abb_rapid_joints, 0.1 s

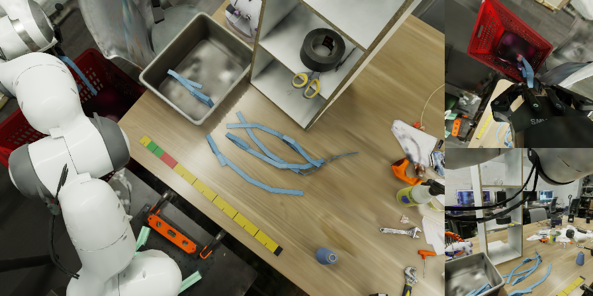R joints 49 41 21 -76 -15 116 131, 326 661 298, -2 2 -100, 87 50 -1, 19. Camera 224 -94 1320, 19 15 -97, 64 -77 1
MoveAbsJ [48.8,40.9,20.5,-76.5,-14.8,115.9,130.6], vmax, fine, tool0;
g_MoveTo 19.4;

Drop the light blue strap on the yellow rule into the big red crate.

MoveAbsJ [51.9,48.1,19.3,-63.1,-16.6,109.2,129.7], vmax, fine, tool0;
g_MoveTo 0.4;
